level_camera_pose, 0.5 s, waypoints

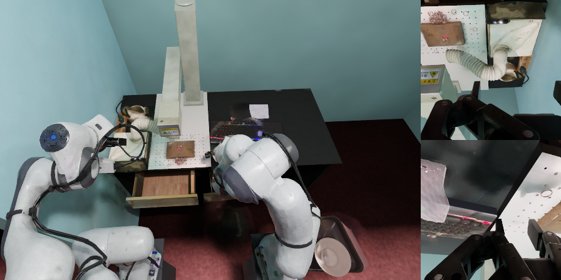R 19 1063 644, -18 79 59, -95 1 -30, 35. L -389 725 477, -5 85 52, -100 -4 -3, 88. Camera 1150, 0 83 56, 100 0 0
R505766411482579559405501470035 L403681369495585552400496497088

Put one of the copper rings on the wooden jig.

R489776413486576563402500478035
